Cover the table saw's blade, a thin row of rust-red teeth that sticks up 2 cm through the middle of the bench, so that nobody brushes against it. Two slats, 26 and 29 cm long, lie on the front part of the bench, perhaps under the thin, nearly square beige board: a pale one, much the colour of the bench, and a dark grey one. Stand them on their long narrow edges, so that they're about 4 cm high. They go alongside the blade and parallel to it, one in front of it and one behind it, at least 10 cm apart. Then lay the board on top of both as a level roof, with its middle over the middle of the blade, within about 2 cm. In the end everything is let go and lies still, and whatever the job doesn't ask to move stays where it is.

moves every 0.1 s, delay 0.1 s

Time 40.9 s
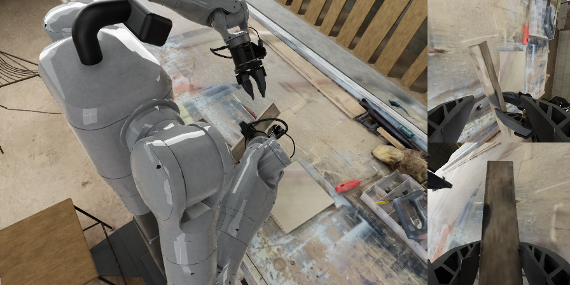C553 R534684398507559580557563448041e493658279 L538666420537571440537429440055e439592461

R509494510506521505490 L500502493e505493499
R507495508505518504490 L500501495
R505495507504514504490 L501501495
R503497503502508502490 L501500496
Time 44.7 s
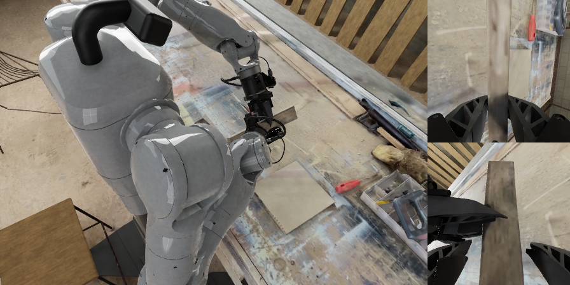C553 R539682402527554580537571440071e482660283 L546682405537571440537429439020e453598457

hold
R496493488500500500508
R492485477500500500508
R491483470498497498500 L501501506502505501490
R489484470498494497500 L503502511505510502490
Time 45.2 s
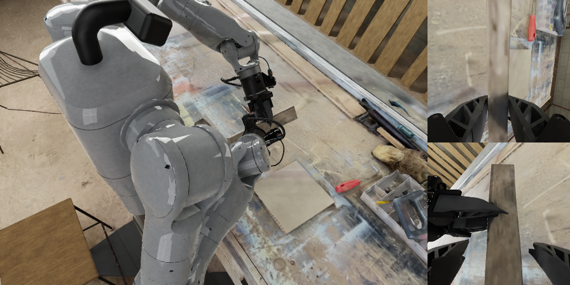C553 R536677397526554580538571441077e480657279 L546682405536571440536430439020e454598457

R491491477497490494500 L507503517508515502490
R492497485496486492500 L508503520510518502490
R495503493495482490500 L509504523511519502490
R496506499495480489500e549488482 L509504524511520502490
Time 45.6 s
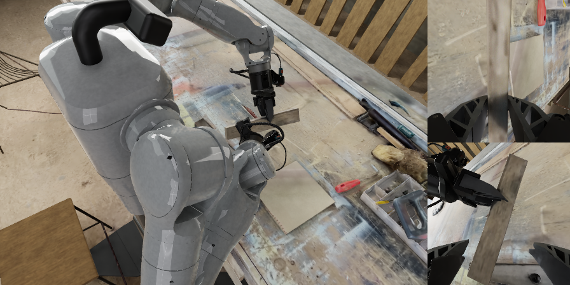C553 R531674389516555582554565446078e485652268 L547684411518579442522439424020e464597452

R498509501495479488500e556486484 L509505523510520502490e549472466
R497509501495479488500 L506506530514521502490e543480465
R497509501494479488500 L506507534515521500490
R497508502495479488500e551481498 L507505529513520499490
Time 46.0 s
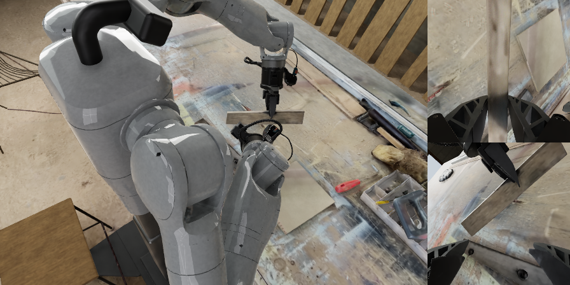C553 R528677389500559581577551462078e504647264 L550686419500587451497451413020e481592441

R498508502495479488500e552478500 L506506526512520498490
R498509501495479488500 L505507525512520498490
R498508502495479488500 L504507525511520497490
R498508502495480488500 L504506525511521496490
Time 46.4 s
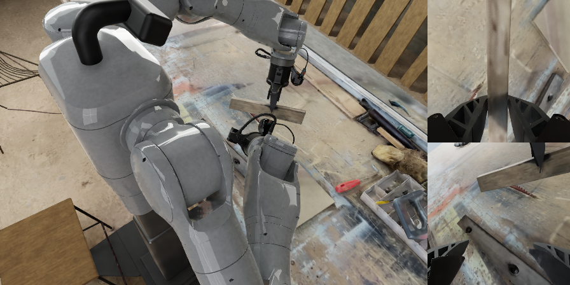C553 R526681390486565574592536486078e522640265 L552688428491594467468466412020e489593432

R498507502496480489500e537482515 L503506525511520496490
R497507502496479489500e536482517 L503506523510520495490
R500507502495479487500 L503505524509521494490
R499506503495479488500 L503504524509521493490
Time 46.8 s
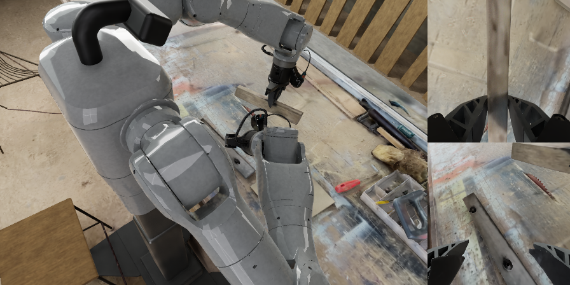C553 R523685390474574562597519517078e536634272 L554691438491599486437483424020e491592428

R497506504496479489500 L502506523508520493490
R497506504496480489500 L501507523508518494490
R497506504496480489500 L500514518506514495490
R497505505497481490500 L500519514504510497490
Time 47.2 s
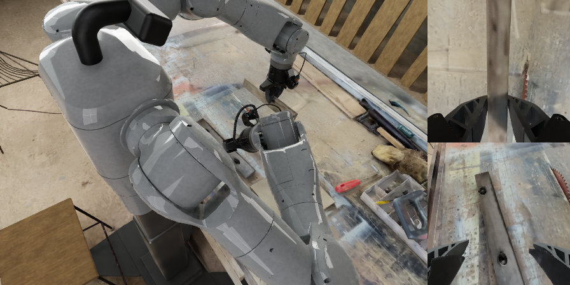C553 R521688390470581550591508542078e544631280 L556694445498600497419496441020e490590430

R498504505497484491500 L497525509503505499490
R498503504498487493500e515488520 L498527505
R500501503499493496500 L499521502
R502500501500497498500 L499516503
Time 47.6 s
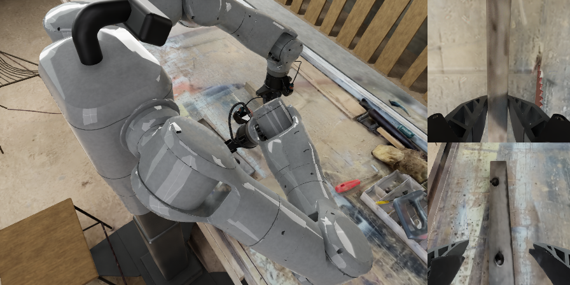C553 R519690392469586540580500560078e550627288 L555704447500600500416500446020e491596429

L499509503
L499506503
L500503503
L499502502
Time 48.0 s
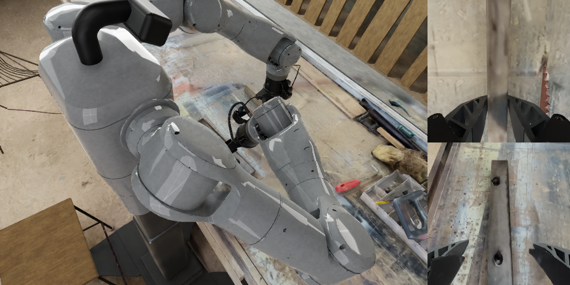C553 R519689392469586540579500561078e551626289 L556706448500600500416500446020e491599428

L498502502
L498502502
L499502502
L499502502
L498502502
L498502502
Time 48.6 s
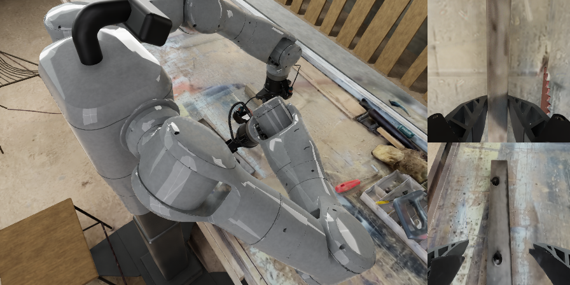C553 R520689392470586540579500561078e551626289 L556706448500600500416500446020e491599428

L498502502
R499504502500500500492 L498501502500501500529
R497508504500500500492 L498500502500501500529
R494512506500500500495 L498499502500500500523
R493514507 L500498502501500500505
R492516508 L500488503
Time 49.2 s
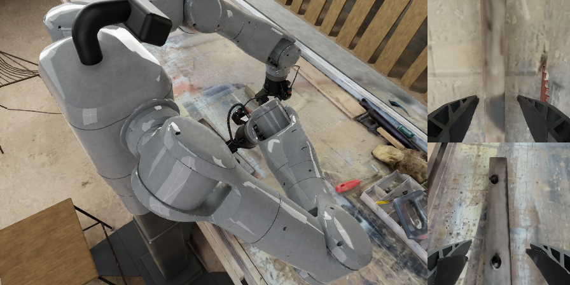C553 R519693393470587540579499561070e550628291 L555707448500600500415500447047e491598429

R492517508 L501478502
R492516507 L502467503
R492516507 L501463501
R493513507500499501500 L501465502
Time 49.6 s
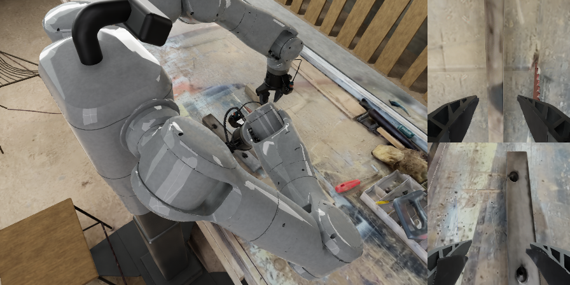C553 R517700396470587540579499561070e549631294 L555696448500600501415500447048e490591430

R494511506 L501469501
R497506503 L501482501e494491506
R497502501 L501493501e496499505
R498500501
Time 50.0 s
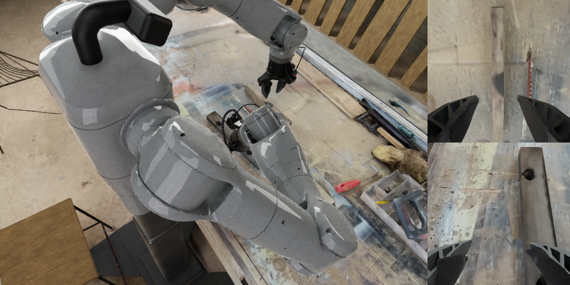C553 R516703398469586540579500561070e548633296 L555689448500600501415500447048e488584432

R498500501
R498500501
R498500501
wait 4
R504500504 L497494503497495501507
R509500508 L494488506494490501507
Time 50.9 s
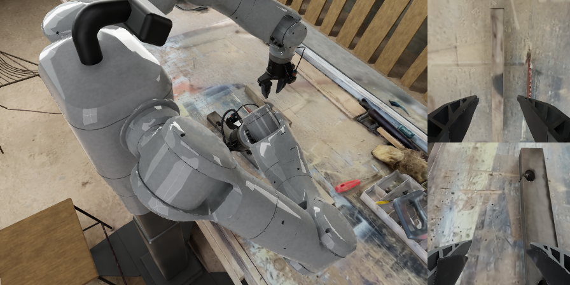C553 R515703398469586540579500561070e548633297 L554688448499600498416498445050e487584433

R514500512 L492481513492485501500
R516499515 L491476514491482502500
R518499516 L492474516491481502500
R518499516 L492475516491482501500
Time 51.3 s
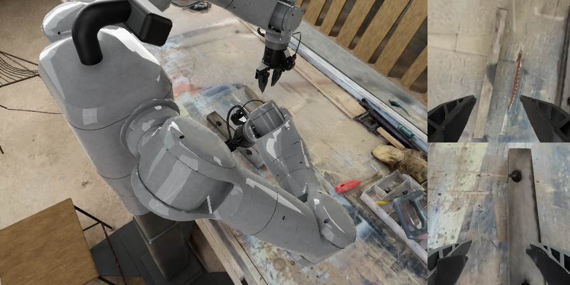C553 R521703403469586540579500562070e549633302 L550681452497599484432486428054e484584437

R516499514 L493479515492484501500
R513499512 L494482512494487501500
R507500506 L498490507497493500500
R503500502 L500495504
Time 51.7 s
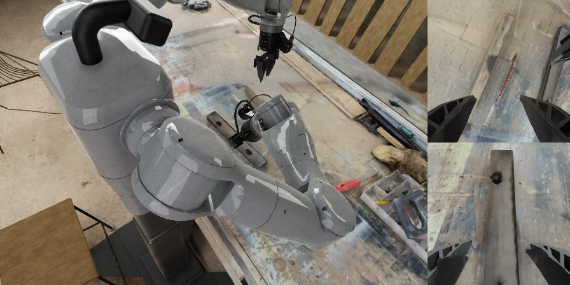C553 R525703408469586540579500561070e550632305 L547675455499597475446478419054e481584440

L502497501
L501498501
L501498501
L501498501
L501499501
hold
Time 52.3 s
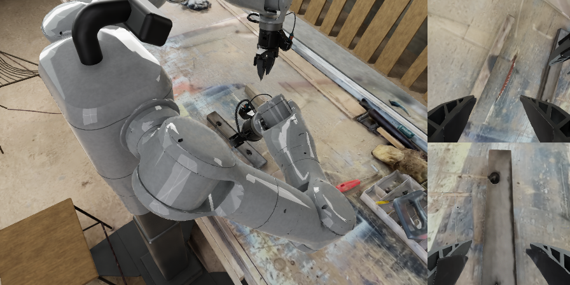C553 R526703408469586540579500561070e550632306 L547674456500597474446478418054e480583440

hold
R500501501
R499502501
R499503501
R499504501
R499504501
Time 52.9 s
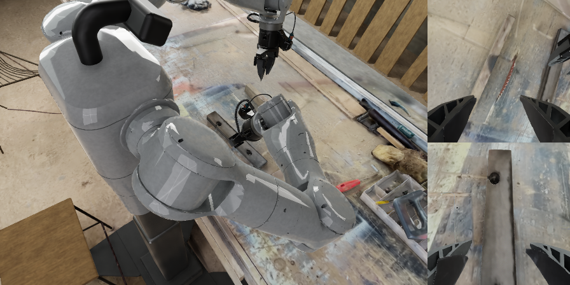C553 R525703408469586540579500562070e550632306 L547674456500597474446478418054e480583440

R498504501
R498504502
R499504502
R499504502
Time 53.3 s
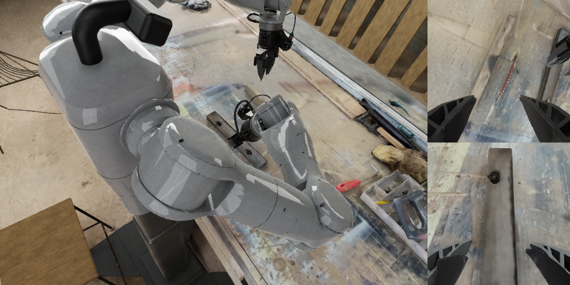C553 R525705409469586540579500562070e549633307 L547674456500597474446478418054e480583440

R499504501
R498504501
R499504501
R499504501
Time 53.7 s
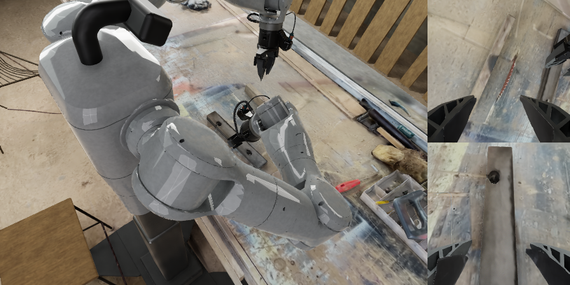C553 R524706409469586540579500562070e549633308 L547674456500597474447478418054e480583440

R499504501
R498504502
R498504502
R499504501
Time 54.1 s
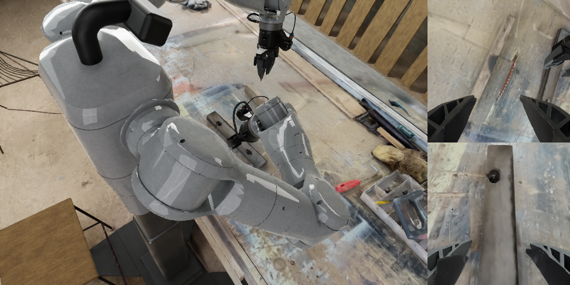C553 R524707410469586540579500562070e549634309 L547674456500597474447478418054e480583440

R499504501
R499505501
R499504502
R499503501500501500460
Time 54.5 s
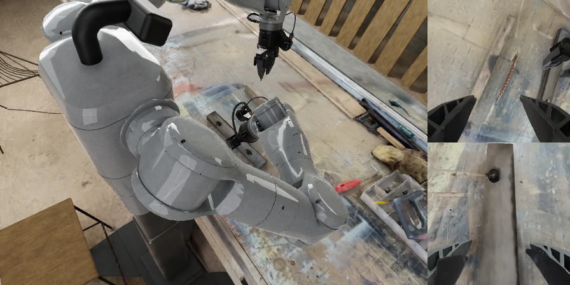C553 R524709411469586540579500562070e548635309 L547674456500597474447478418054e480583440

R499501500500500500460
R500501500500500500460
R500500500500500500460
R500500500500500500460
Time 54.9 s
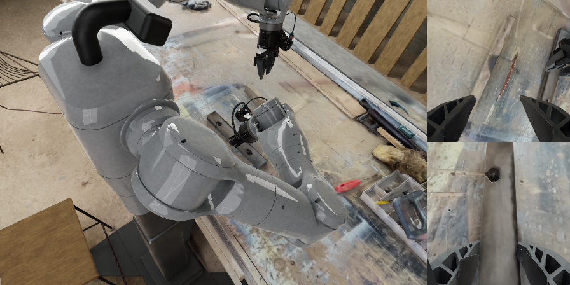C553 R524709411469586540579500561043e548635309 L547674456500597474447478418054e480583441

R500500500500500500460
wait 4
R500489500 L499499496499497500500
R500478500 L498499492497494501500
R505469498499503502490 L496498488495492501500
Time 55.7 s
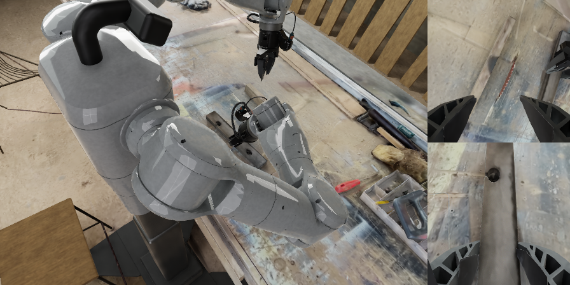C553 R523707410469587539579501562043e549634309 L547674455500596474449477417054e480583441

R509467496497506505490 L496498487494490501500
R514472492495510509490 L495497485493490502500
R517478489494512511490 L495497484493489502500
R521485486493515514490 L495497484493489502500
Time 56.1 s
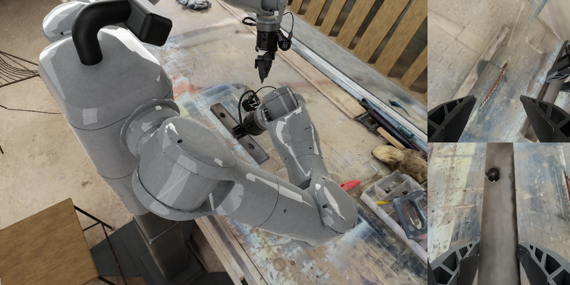C553 R526696408464586537584513553043e551631306 L546673449503594466462469413054e476581444

R522488485492516516490 L494497484493489502500
R520490485493517515490 L495498484493489501500
R518490487495518514490 L495497483493489501500
R513493491497521512490 L495497483492489502500
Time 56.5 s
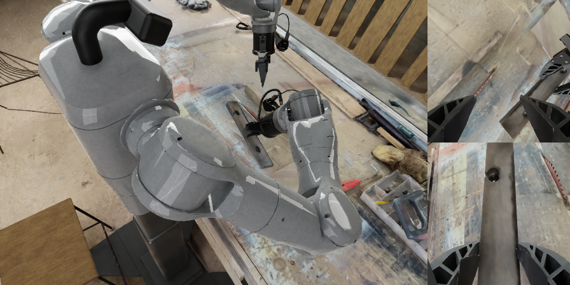C553 R533690401453579538588539528043e550631300 L544672443509590457480459411054e470580448

R510494494498522510490 L495497483492489502500
R503494496499522508490e498494474 L494498484493489502500
R504496495499523505490 L494498482493489502500e489491504
R500496496500522506490 L495497482493489501500e491487502
